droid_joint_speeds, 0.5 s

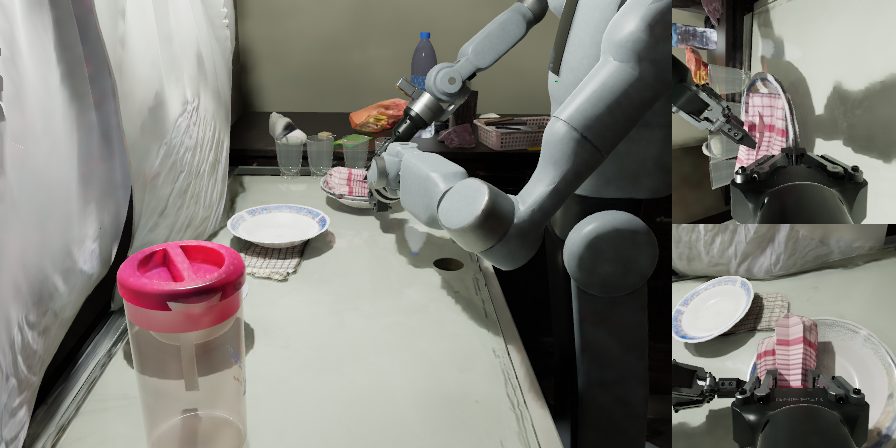R joints -36 -4 -40 113 94 -9 2, 422 -371 71, 63 27 -73, 15 -96 -23, 37. L joints 30 -78 45 -85 51 -4 27, 406 -307 39, 22 -83 -50, -13 49 -86, 3. Camera 359 1105 553, 8 -92 -38, -100 -9 0

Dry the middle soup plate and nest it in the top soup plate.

[0.00, -0.05, 0.00, 0.03, 0.00, -0.03, -0.01, 0.69, 0.00, 0.00, 0.00, 0.00, 0.00, 0.00, 0.00, 1.00]
